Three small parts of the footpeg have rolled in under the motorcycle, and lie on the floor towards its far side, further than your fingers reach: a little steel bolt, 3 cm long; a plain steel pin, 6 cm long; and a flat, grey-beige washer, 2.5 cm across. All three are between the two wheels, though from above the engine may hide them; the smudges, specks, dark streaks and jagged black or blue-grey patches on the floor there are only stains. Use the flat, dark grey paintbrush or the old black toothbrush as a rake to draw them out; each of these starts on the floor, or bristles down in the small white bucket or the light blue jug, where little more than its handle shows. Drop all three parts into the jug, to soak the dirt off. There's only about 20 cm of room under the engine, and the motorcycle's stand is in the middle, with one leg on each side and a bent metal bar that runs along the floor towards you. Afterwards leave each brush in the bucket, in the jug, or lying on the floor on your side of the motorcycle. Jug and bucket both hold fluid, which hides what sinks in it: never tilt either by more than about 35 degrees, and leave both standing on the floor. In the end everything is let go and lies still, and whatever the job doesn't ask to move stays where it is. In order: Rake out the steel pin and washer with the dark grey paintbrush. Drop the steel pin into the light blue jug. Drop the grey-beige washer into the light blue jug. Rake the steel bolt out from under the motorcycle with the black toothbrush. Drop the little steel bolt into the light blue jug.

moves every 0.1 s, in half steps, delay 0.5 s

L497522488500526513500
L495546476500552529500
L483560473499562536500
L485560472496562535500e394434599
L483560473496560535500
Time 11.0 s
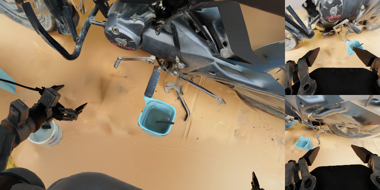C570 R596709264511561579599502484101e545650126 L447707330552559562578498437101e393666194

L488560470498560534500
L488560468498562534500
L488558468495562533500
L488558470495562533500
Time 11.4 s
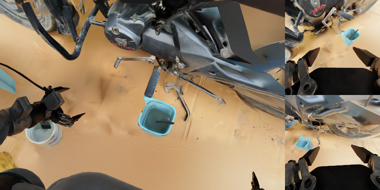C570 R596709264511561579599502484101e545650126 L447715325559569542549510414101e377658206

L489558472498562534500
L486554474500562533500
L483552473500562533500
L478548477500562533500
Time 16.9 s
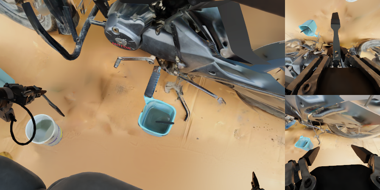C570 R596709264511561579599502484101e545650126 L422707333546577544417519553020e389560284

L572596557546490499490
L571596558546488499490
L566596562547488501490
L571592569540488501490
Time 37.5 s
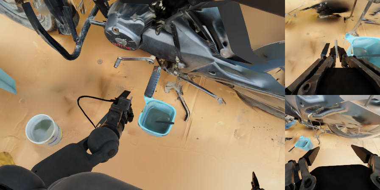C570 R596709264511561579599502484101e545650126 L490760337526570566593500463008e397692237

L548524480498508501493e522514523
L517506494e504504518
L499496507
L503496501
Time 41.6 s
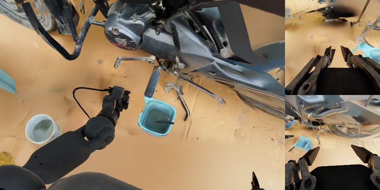C570 R596709264511561579599502484101e545650126 L480767357521566572596499473030e397692247

L417556602500470500505
L432556593501478502505
L451562575499484503500
L468568559498490501500
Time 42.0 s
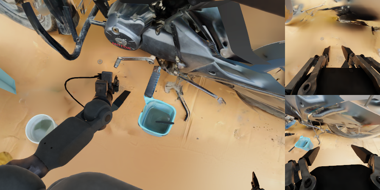C570 R596709264511561579599502484101e545650126 L465777378506565576600499493037e407697254

L485568549
L488546523
L491518504
L497504499
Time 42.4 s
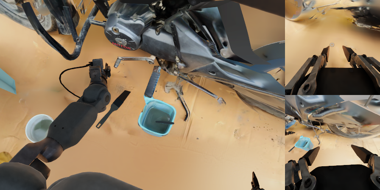C570 R596709264511561579599502484101e545650126 L451787397494564576600499510043e419699267

hold
hold
hold
hold
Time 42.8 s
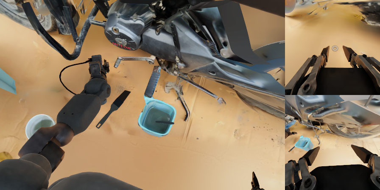C570 R596709264511561579599502484101e545650126 L448797405491565576599499513044e427698278

L501510502
L498520501
L493528499
L489528501
L494518501
L497508499
L498506495
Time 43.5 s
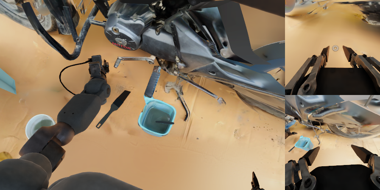C570 R596709264511561579599502484101e545650126 L448798406491564576599498513044e428698278

L498506495
L499506494
L499506494
L498506495
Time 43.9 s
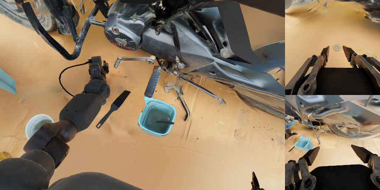C570 R596709264511561579599502484101e545650126 L447802406491564576599499513044e431697281

L498504495
L498504495
L498504496498500501474
L498504496498500501474
L500504496500500500481
L498504496500500500494
L498504496500500500495
L497504497498500501495
L497504497498500501505
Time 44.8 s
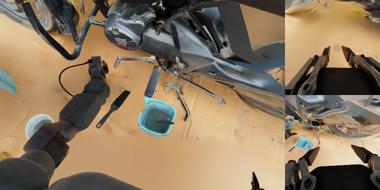C570 R596709264511561579599502484101e545650126 L447802406491564576599499513031e431697281

L498504496
L498504496
L498504496
L498504496
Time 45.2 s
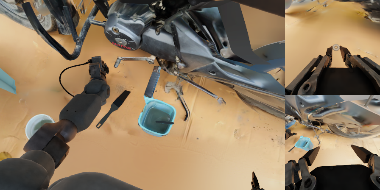C570 R596709264511561579599502484101e545650126 L448802406491564576599498512024e429698279

L498504496
L498504496
L498504496
L499470478498500495500
L501438458497500488500
L515408436500498461500
L537392426500498434500
L540390414505502438500
L540394409506504451500
L567406406511516480500
L574414411518522505500e472482410
L593418409521526512500e482482422
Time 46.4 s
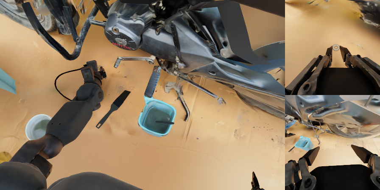C570 R596709264511561579599502484101e545650126 L449793393504570572597479515024e417699265

L593422405519526513500
L589424406520528515500
L592424407520528515500
L595432406518528516500
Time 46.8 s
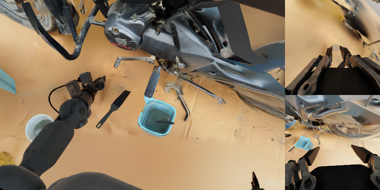C570 R596709264511561579599502484101e545650126 L458777373525564573590457507024e403696242

L602436405516530517500
L597454418510528517500e505498482
L592470432505526520500e518510492
L589494450498524521500
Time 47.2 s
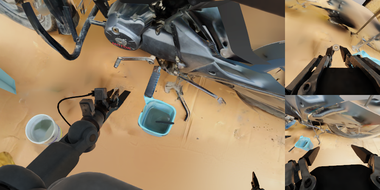C570 R596709264511561579599502484101e545650126 L475765352531559575594469485024e399691229

L589510464494524520500
L586522476490524522500
L585532479488524523500
L554512497496512511500
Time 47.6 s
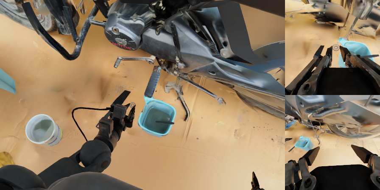C570 R596709264511561579599502484101e545650126 L493758333538559572592485464024e397689224

L522494510
L501492513e496500515
L501490513e496500515
L503488512
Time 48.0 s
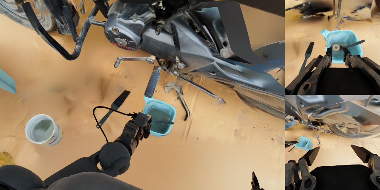C570 R596709264511561579599502484101e545650126 L509764323538571559586497448024e404694229

L503490507
L502492505
L502496504
L499498503
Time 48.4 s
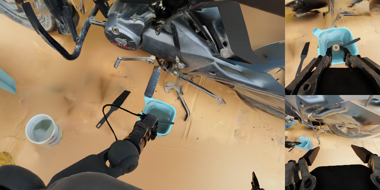C570 R596709264511561579599502484101e545650126 L513766322538573557584499446024e408697232

hold
hold
hold
hold
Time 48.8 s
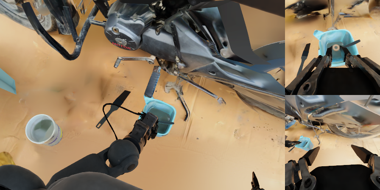C570 R596709264511561579599502484101e545650126 L514764323538572558584499446024e408697233

L503516501
L503532503
L500544500
L500546500e497502528
L500528500499500503515e496502526
L498512501500502504515
L503502497500502500511
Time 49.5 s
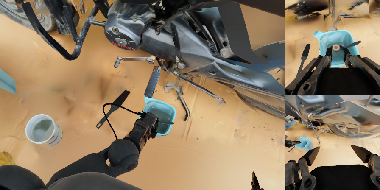C570 R596709264511561579599502484101e545650126 L514766324538572558584499446024e408697234

hold
L499504498
L498504496
L499502498
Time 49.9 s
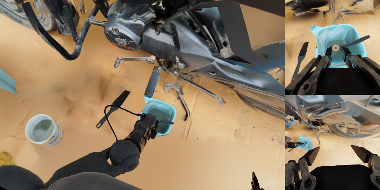C570 R596709264511561579599502484101e545650126 L514772324537572558584500446030e408698237

hold
hold
hold
hold
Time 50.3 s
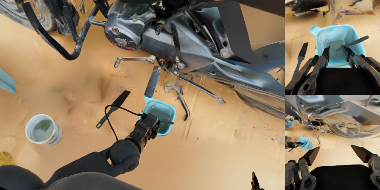C570 R596709264511561579599502484101e546650126 L514772324538572558584499446037e408698238

R479520521494476472500 L487460495
R459540541489454441500 L474420492
R437548551488444435500 L442404509501498497508
R432548549487442438500 L414414519501498497508
R437548551487444438500 L388434529503500501513e394432518
R442550551486444436500 L385444528502500499509e387416523
R440552547486444436500 L383456527502500499515
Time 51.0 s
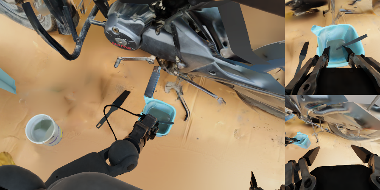C570 R595712267513561578599485495101e551649127 L512768322537573557584500445037e405696237

R441548549488444435500 L390462520502500499511
R442548546491442436500 L392472514503500501516
R445546543491440438500e555542576 L396476513501500502511
R450546540494438439500e529544559 L395482511500498500516
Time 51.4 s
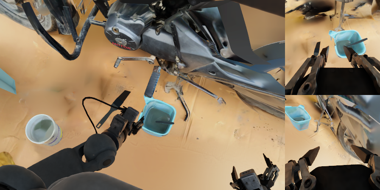C570 R584722277512563577573442536101e575647133 L494754326538573557584499446048e388685237

R451544542498436442500 L394480513503498501512
R456542538500434443493 L434492504501500502507e470434501
R460538534501434445493 L477498502
R463534530503430448483
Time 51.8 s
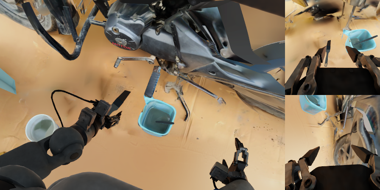C570 R573731287512563577517423561101e597650151 L471747329538573557584499445066e370666239

R465530529506428451486
R473528528507426453479
R472526526506426455486
R479518525508424459480
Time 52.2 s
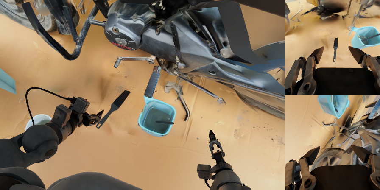C570 R563738295501560580455429554098e603657162 L456745331538572558584499446079e361650239

R478516523508422464486
R484516523508422465479e516512559
R483516525508422465485
R477516526508422465474
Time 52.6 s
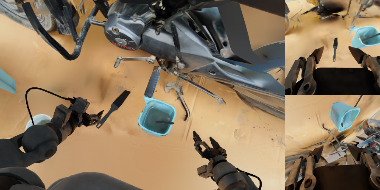C570 R554744301478560577413452513077e608658171 L456745331538572558584499446079e361650239

R476514529508422465480
R480514524507438473484
R487512524506454480494
R479526516502466486500
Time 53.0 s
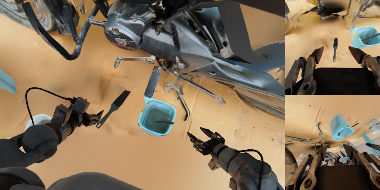C570 R548747304453565560413477457053e612659183 L456745331538572558584499446079e361650239

R471534522502474490500e502498576
R479526512500488496500e504490551
R500510504
R504502500
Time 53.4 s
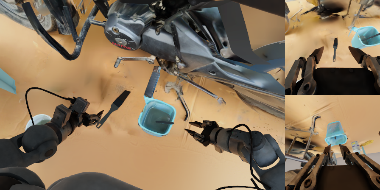C570 R543749309443573538442497418029e614663200 L456745331538572558584499446079e361650239

R504502500
hold
hold
hold
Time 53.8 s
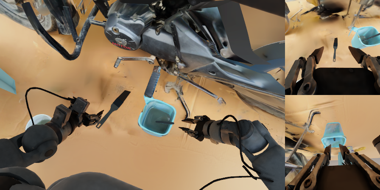C570 R538754312442576530455501411028e614663211 L456745331538572558584499446079e361650239

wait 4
R482526508
R464550517496504502500
R458552513
R472542506e494500540
R482534508e502488543
R481530511
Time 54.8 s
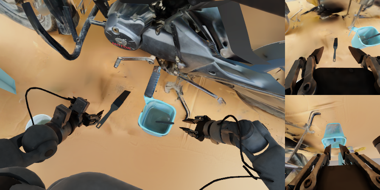C570 R539755312443576530455502411028e613663212 L456744331538572558584499446079e361650239

R485518507500498500472
R494506501500500500472
R500502500500500500482
R497500499500500500491
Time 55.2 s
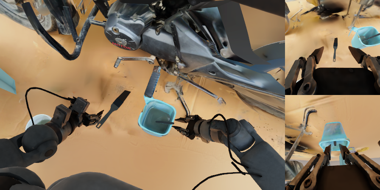C570 R532763315443576530453499412028e610667218 L456744331538572558584499446079e361650239

R497500499500500500491
R497500499500500500491
hold
hold
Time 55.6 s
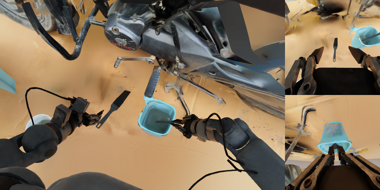C570 R530766316443576530453500412010e610667222 L456744331538572558584499446079e361650239

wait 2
R499470489504512505491
R502440479506524508491
R495410460515540518491
R486390456522550523491
R491404447532546527491e515458374
R499416459543542527491
R517444466546540523491
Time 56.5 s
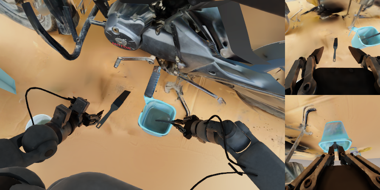C570 R531763315444575535447500415010e611666216 L456744331538572558584499446079e361650239

R522460470547538520491
R541498499537544503491
R552532522524552489491
R554556555505552478491
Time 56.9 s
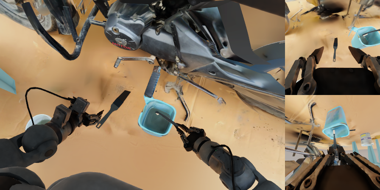C570 R532744309451556567421506438010e614660194 L456744331538572558584499446079e361650239

R560580574488552468491
R573576579488554479491e429590570
R578574574497556493491e427580580
R589580560503556507491
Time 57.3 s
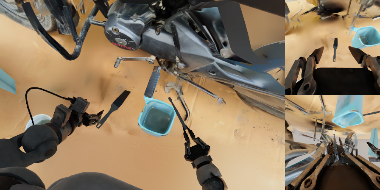C570 R540737308474528593406515469010e609665185 L456744331538572558584499446079e361650239

R592582548511556519491
R609576540516556526491
R606576535519554531491
R596560551513542525491
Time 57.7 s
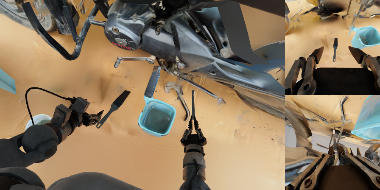C570 R552752321516533593405529506010e594684193 L456744331538572558584499446079e361650239

R585544571509530516491
R572522586507516506491
R559514590503506501491
R554512590
